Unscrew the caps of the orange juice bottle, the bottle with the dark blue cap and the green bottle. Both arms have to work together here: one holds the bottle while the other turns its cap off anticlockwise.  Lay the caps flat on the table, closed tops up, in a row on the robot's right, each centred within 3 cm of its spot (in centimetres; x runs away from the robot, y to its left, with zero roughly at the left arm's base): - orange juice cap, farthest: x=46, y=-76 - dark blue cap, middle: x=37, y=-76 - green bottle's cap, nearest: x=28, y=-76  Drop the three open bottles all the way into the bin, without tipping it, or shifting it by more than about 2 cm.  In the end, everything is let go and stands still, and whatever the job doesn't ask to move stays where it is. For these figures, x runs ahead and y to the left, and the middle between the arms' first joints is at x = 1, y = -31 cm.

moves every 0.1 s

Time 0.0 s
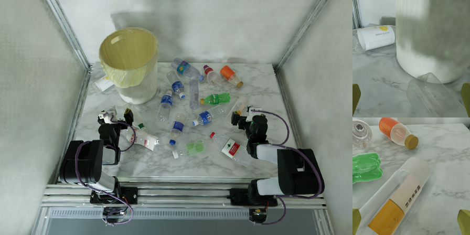C562 R591718374509539592600500490093 L437713371496514599599488505093

R500495503499499499500 L505495500500502497500
R501491505498499498500 L509490499500503495500
R501480514494497495500 L525474498501509485500
R501464525493495492500 L541459498502515476500
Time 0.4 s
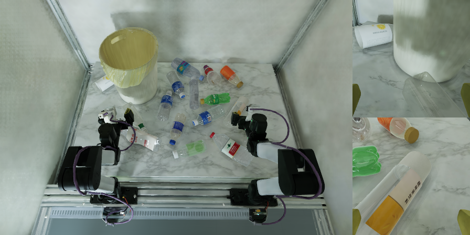C562 R591718376509545589600497491093 L440709370500514599598482502093

R502459534490491489500 L560455499499522466500
R504467535485489487500 L570459499494526459500
R505488533478487485491 L578474497486529454500
R504506533473485484491 L582483494481531451500
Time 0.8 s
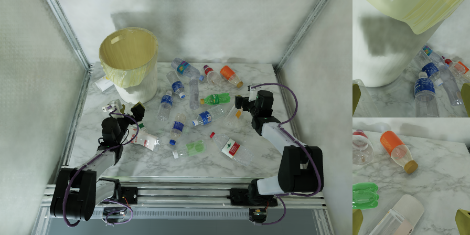C562 R592703391507550586599486501087 L460695369529511595583448480093

R504521531470483485489 L584486492476531451500
R505524530471482486493 L585484492474532451500
R505524531472480488489 L582483492470531454495
R504524531473479489493 L580483492469530457495
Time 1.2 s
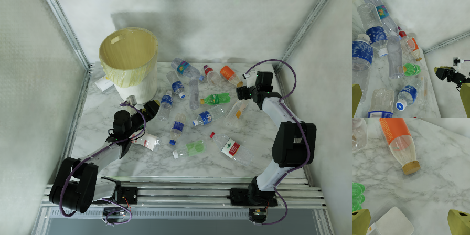C562 R593708406503569572595475521073 L484691366561514578544413480090

R503525529474479491490 L569481491471526464500
R502526526475479493493 L559481492474523470500
R502525518477481495492 L542481493481517478500
R502523512479483497500 L530483495486513484500
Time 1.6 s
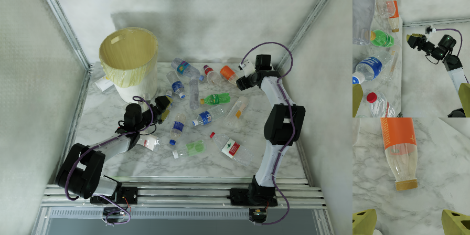C562 R595713421497581558587473541062 L499689365578513561517401499089

R501519500482487498500 L519486496492509490500
R500516495485490499500 L512487498497506493500
R499513489488493500500 L509489498499504496500
R500510490492495501500 L508489499501504497500
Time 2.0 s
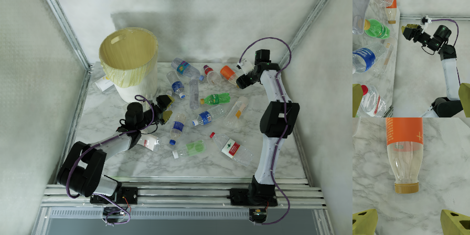C562 R595715422495587550583476551061 L501688365581513558512401505089

R500509491494497502500 L508489499501503497500
R501507494495498502500 L507489500502503498500
R501507495496498502500 L506490500502503498500
R501506496496499502500 L504493500
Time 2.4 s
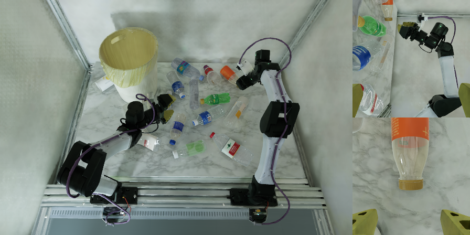C562 R594716421493588547582478553061 L503686364582511556510401504089

R501505497497499501500 L502496500
R500504498 L501498500
R500502499 L500497501
L500498501
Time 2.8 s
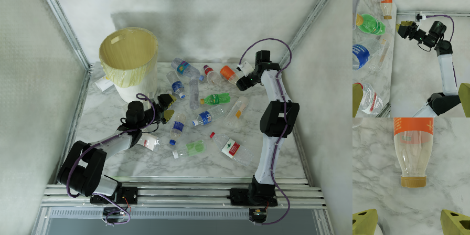C562 R595717420492589545582480554061 L503686364583511555510401504089

L500498501
hold
L500498500
hold
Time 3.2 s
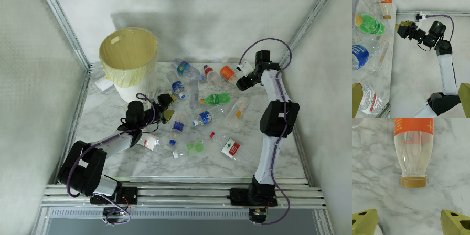C562 R595717420492589545582480554061 L503686364583510555510401504089

hold
hold
hold
hold
R501509505
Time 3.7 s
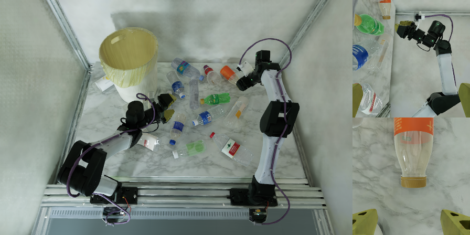C562 R595717420492589545582480554061 L503686364583510555510401503089

R502519510
R503525513
R503525516502499500500
R503513514503499500500
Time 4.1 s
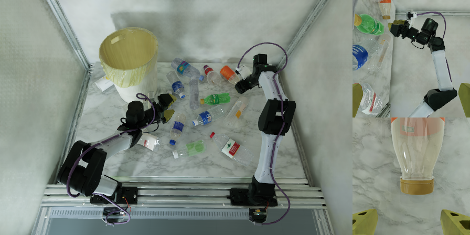C562 R595727421492591541582483555061 L503686364583510555510401503089

R501500513505499500500
R500492511506499500500
R499491509506499500500
R499492508505499500500
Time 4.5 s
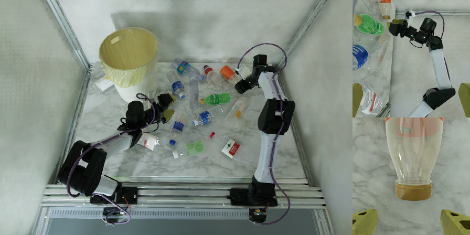C562 R596728423492590542581482555061 L503686364583510555510401503089

R499493507504499500500
R499493505503500500500
R499494504
R499498505
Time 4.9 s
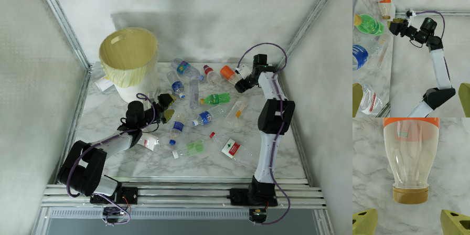C562 R596727424492590544581481555061 L503685364583510555510401503089

R499502505
R498511509
R497521511
R496528512
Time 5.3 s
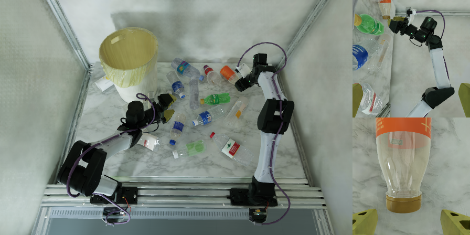C562 R596728427492588546581479554061 L503685364583510555510401503089

R495532510
R495527507
R496519506
R496511504
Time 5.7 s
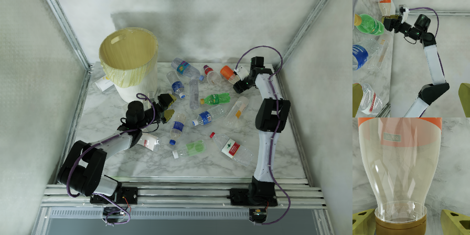C562 R596735429492589545581480555061 L503685364583510555510401503089

R496507503
R496506501
R497508500
R497508500499500500460
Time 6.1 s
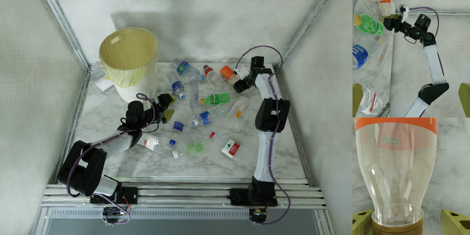C562 R596735430492588546581479555051 L503685364583510555510401503089

R497508499499500500460
R497506499499500500460
R497506498499500500464
R497505498498500500464
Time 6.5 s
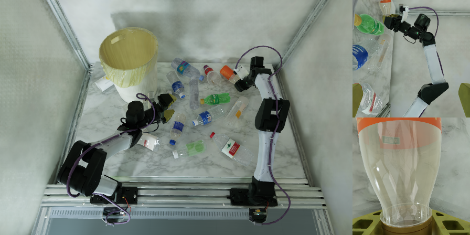C562 R596735430492588547581479555038 L503685364583510555510401503089

R498505497498501500464
R499497497
R499488497
R499464495498501501490
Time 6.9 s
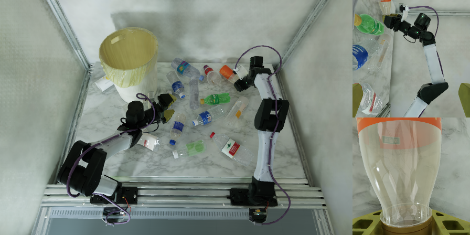C562 R595735431492588546581479555038 L503685364583510555510401503089

R500441493499502503490
R497422480500505513490
R493418465499508523490
R475433443493507532490
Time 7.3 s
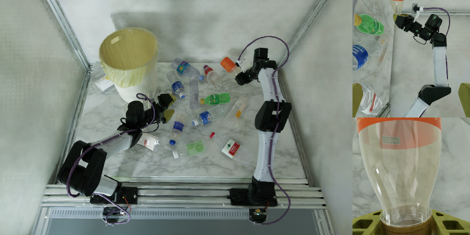C562 R592719428483587546585489552038 L503685364583510555510401503089

R462431433493506537490
R449434430493503538490
R439440434494500538490
R435449438493498537490
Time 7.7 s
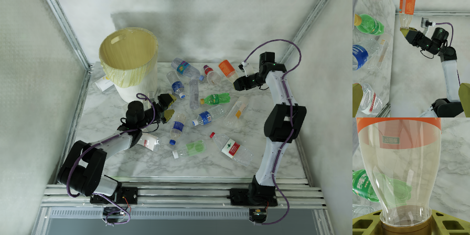C562 R579708407457583537586524546038 L503685364583510555510401503089

R431455438490496537490
R429455437488495536490
R430453436486495536490
R433451434484495534490
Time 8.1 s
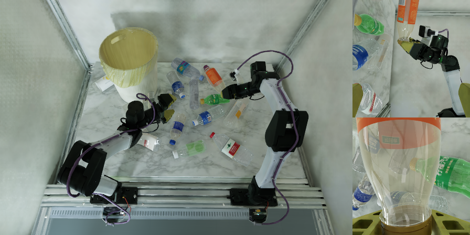C562 R558704388432570520571558540038 L503685364583510555510401503089

R434450433482494533490
R436451433480494532490
R438453433478493531490
R447456441479494527490
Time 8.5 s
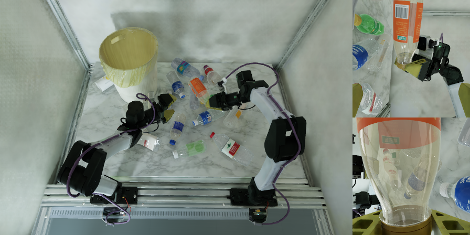C562 R537698369415552501551582527038 L503685364583510555510401503089

R456458450482494524490
R470461464488496519490
R481465473492497515490
R491468483497499511490
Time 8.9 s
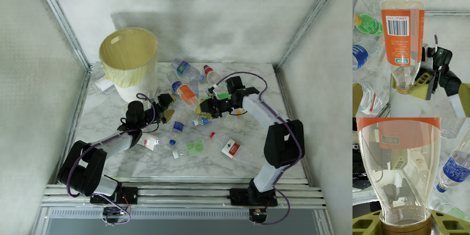C562 R526695359409540490538591514038 L503685364583510555510401503089

R497472488500499509490
R500474490502499507490
R501476490503499506490
R501477490503499506490
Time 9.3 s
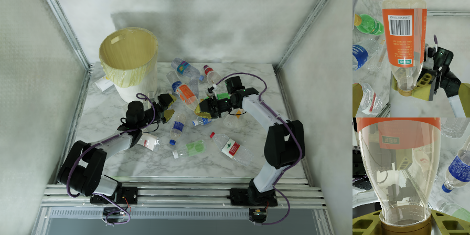C562 R526693359408537490536592512038 L503685364583510555510401503089

R502477490503499506490
R502479491504499505490
R501486494503499504490
R501495497
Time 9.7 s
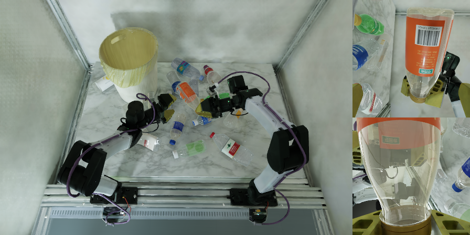C562 R526687356406533490531594516038 L503685364583510555510401503089

hold
R501503501
R501502501
R500502501
R500502501
R500502501
R500502501
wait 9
L505497504
L511494508501500501500
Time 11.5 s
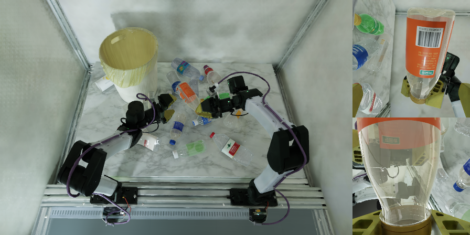C562 R526687356406533490531594515038 L504685364583510554510401503089

L525488519503500502495
L536484531503499503495
L539492537502498503500
L536505535499497503500
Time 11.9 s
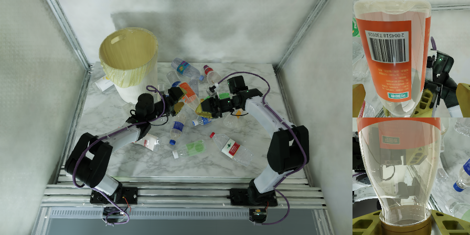C562 R526687356406533490531594515038 L515679370585506552509400497084

L525514528497496504500
L517513523497496503500
L508508517498497503500
L504505514499497502500
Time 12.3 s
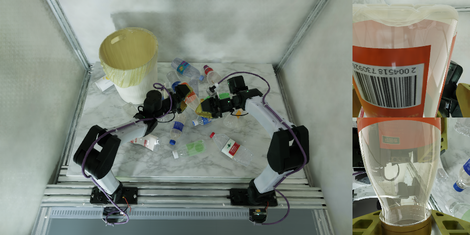C562 R526687356406533490531594515038 L520681374584508553511401498084

L503506511499498502500
L503508510498498502500
L503508510498498502500
L503508510498498502500
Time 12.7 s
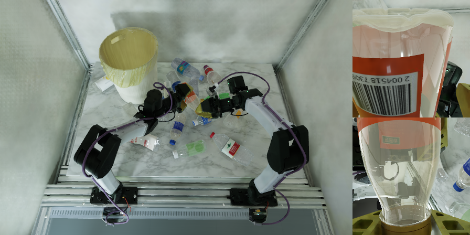C562 R526687356406533490531594515038 L521681375584509554511401499084

L502507508499498502460
L501504504499499501460
L501501502500500501460
L501500501500500500460
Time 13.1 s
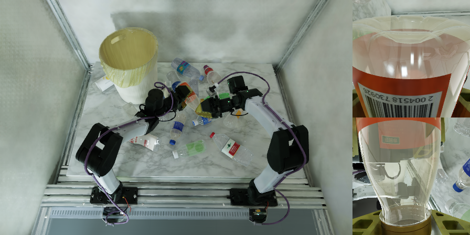C562 R526687356406533490531594516038 L521682376583510555512401500055

L501499501500500500460
L500500500500500500460
R500500499499500499529
R500500500499500499529
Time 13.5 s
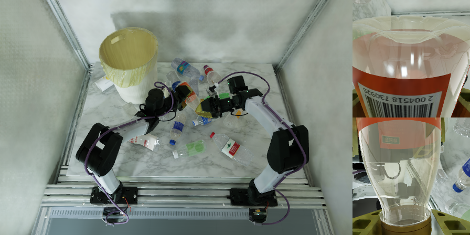C562 R526687356406533490531594516052 L521683376583511555513401500055

R501500500499500499525
hold
L500498500
L500498500
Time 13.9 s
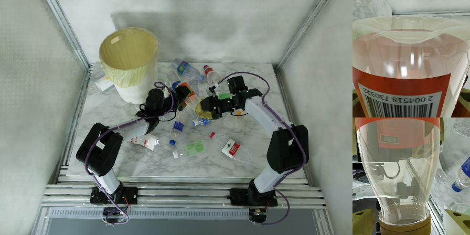C562 R526688356406533490531594515065 L521683376583511555513401500055

R506496499503502499500 L500498499
R512494499506504497500
R523490496514510493500 L500500499498498498490
R535485493522515490500 L499503499496495496490
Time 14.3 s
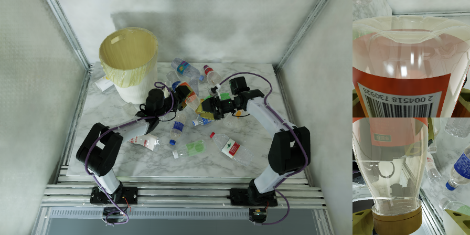C562 R529689355408538495537591517065 L521683376582511556513401501055

R535481493531519488500 L497509498490487491490
R528479501538521487500 L493515496484480486490
R518485509538522489500 L489520495480475481490
R513489515537524491500 L485519497480472478490
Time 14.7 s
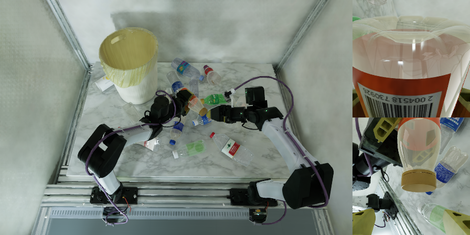C562 R538685351415547524553576536065 L522689375574514566504402517055

R508488518532522496500 L484508501485474479490
R506484519529521500500 L484502503490478481490
R505479519524517503500 L485499504494485486490
R504478517520514504500 L487501503497490490490
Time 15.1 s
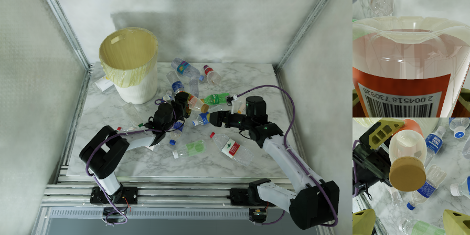C562 R540687353423545546563565542065 L520689375563512577488404525055

R503477513516509504500 L489503501498494493490
R502479510512507504500 L492504498498497495490
R501481506510505504500 L493506497498498496490
R500483504509504504500 L494507497498498497490
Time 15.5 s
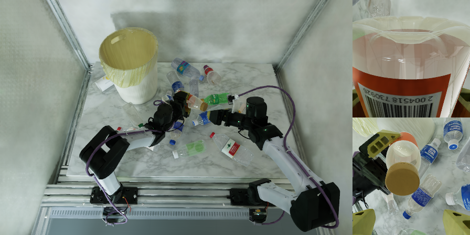C562 R541685355426542552565563543065 L519690376560511579484405526055

R500484503508503504500 L495505498499499497490
R500484503507502504500 L497500499
R500487504506501503500
R500493503504501502500
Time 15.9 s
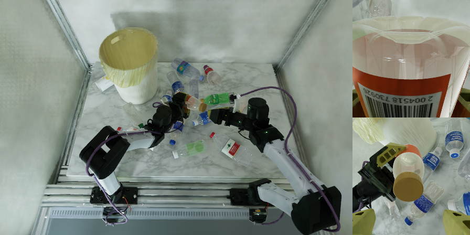C562 R541682355426537556564562545065 L518690375560510579481405526055

R500497501
hold
L500502500
hold
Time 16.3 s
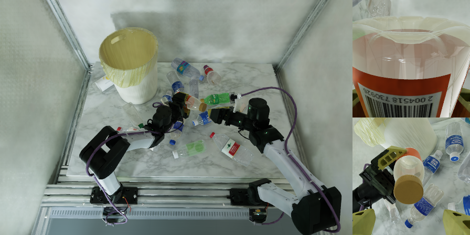C562 R541681356426536557564562545065 L518690375560510579481405526055

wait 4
R493504504
R486506508
R478511515
R473516522
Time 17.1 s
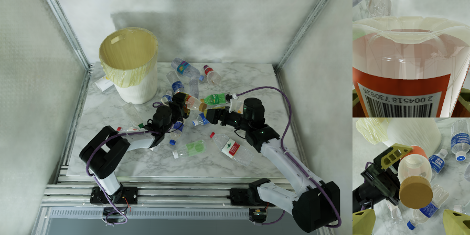C562 R536683356424536555563562547065 L518690375560510579481405526055

R478513522
R485505520
R493495516503503501500
R497492513503502501500
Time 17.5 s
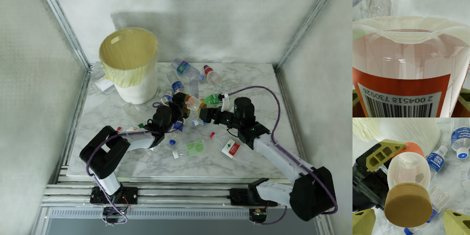C562 R531687359425538555564562545065 L518690375560510579481405526055

R497493510
R497493509
R497494509
R497494509
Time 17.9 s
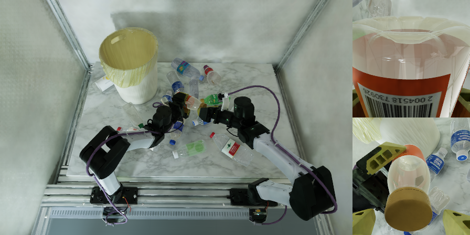C562 R531687360425537555564562545065 L518690375560510579481405526055

R498494507
R499495504
R500497502500500501460
R500500501500500500460
